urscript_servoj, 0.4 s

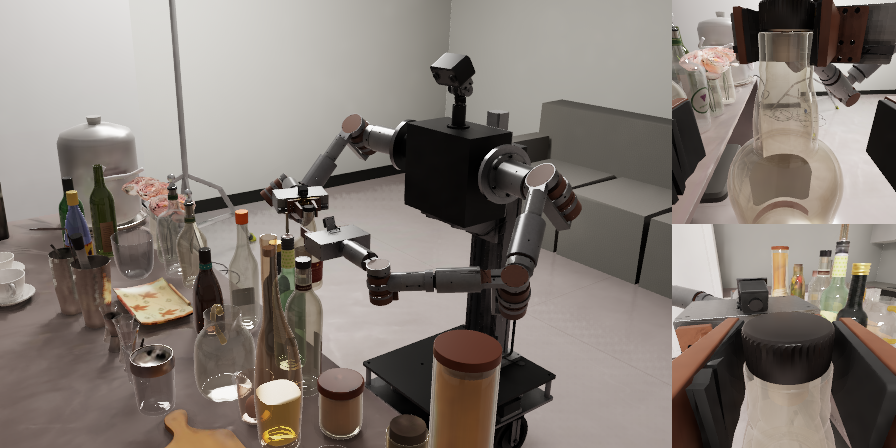R joints -48 82 70 -89 73 47 -38, 666 59 241, 33 94 -1, 94 -33 0, 32. L joints -139 -55 149 -74 26 -50 -82, 670 108 206, -6 -100 1, -100 6 0, 72. Torso joints 465. Base. Camera 1592 1538 842, -53 -77 -34, -82 57 0
servoj([-0.8337, 1.4388, 1.2209, -1.5481, 1.2786, 0.8152, -0.6633]) # right
rq_move(143) # right
servoj([-2.4230, -0.9627, 2.5925, -1.2896, 0.4559, -0.8798, -1.4299]) # left
rq_move(1) # left
set_torso([0.465])
set_base([0.000, 0.000, 0.0000])

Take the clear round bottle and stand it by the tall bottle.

rq_move(183) # right
servoj([-2.4174, -1.0184, 2.5609, -1.2776, 0.5259, -0.8610, -1.4716]) # left
set_base([0.000, 0.000, 0.0004])
